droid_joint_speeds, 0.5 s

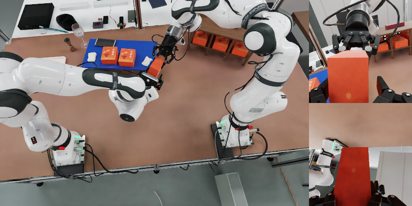R joints -3 19 36 -111 50 94 39, 311 -76 319, -74 54 -40, -50 -84 -22, 50. L joints -68 3 -13 -133 106 127 -122, 265 -54 315, 85 -44 -28, -50 -84 -22, 77. Camera -320 -10 1136, 43 -3 -90, -10 -99 -2

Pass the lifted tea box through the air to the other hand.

[-0.02, 0.12, -0.07, -0.03, 0.04, -0.05, 0.20, 0.88, -0.02, -0.38, -0.05, -0.23, -0.68, -0.11, 0.53, 0.13]
